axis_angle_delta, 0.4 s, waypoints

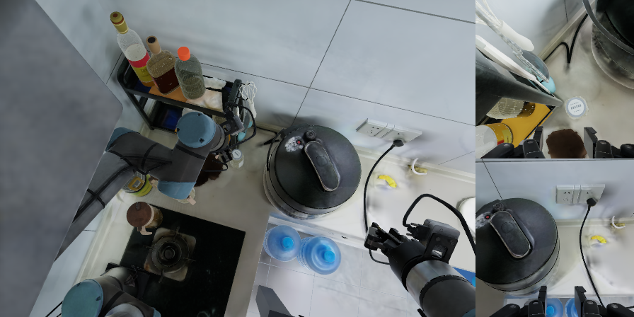R 373 -370 427, 48 -1 -88, -2 -100 0, 35. L 551 61 237, 29 -7 -95, -73 -66 -17, 51. Camera 268 -62 1020, 30 8 -95, 26 -97 0

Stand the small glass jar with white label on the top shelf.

right position: 0.0 0.0 0.0; gripper: 3.6
left position: -0.1 -3.2 -8.3; rotation: -0.41 -0.17 0.90 38.0; gripper: 5.0
